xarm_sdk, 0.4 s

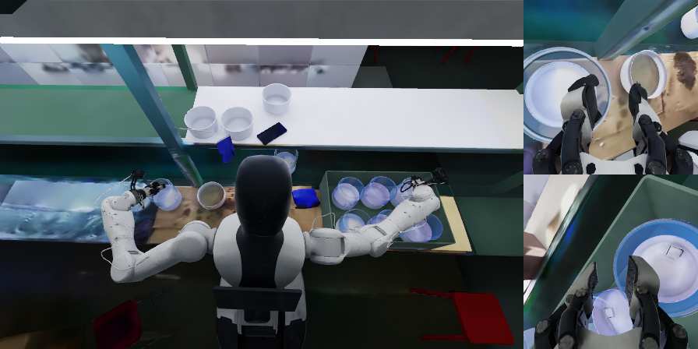R 413 -828 267, 73 -37 -57, -66 -59 -47, 35. L 340 561 257, 69 -43 -59, -17 -88 44, 35. Camera -184 -25 1356, 49 3 -87, 3 -100 -1
right.set_servo_cartesian([412.8, -828.1, 266.5, -140.4, -42.6, -77.6])
right.set_gripper_position(245)
left.set_servo_cartesian([340.0, 560.7, 257.5, 142.9, -42.6, 16.2])
left.set_gripper_position(245)

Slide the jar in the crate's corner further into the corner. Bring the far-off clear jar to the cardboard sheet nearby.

right.set_servo_cartesian([439.9, -828.6, 222.3, -140.6, -42.1, -77.5])
right.set_gripper_position(240)
left.set_servo_cartesian([341.5, 547.0, 228.1, 142.3, -43.7, 16.6])
left.set_gripper_position(243)
